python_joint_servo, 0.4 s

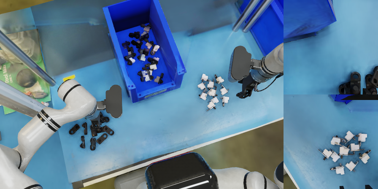R joints 31 43 -115 -103 -85 -85 154, 265 -353 118, 0 0 -100, 86 -52 0, 44. L joints -61 -82 132 86 104 87 -135, 329 159 33, 0 0 -100, -97 24 0, 30. Camera 134 53 908, 26 -8 -96, -30 -95 0
right.servo_j([0.539, 0.753, -2.012, -1.797, -1.481, -1.476, 2.680])
right.gripper.move(0.044)
left.servo_j([-1.057, -1.429, 2.298, 1.508, 1.819, 1.512, -2.360])
left.gripper.move(0.030)

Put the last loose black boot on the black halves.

right.gripper.move(0.045)
left.servo_j([-1.075, -1.333, 2.230, 1.581, 1.738, 1.593, -2.434])
left.gripper.move(0.045)
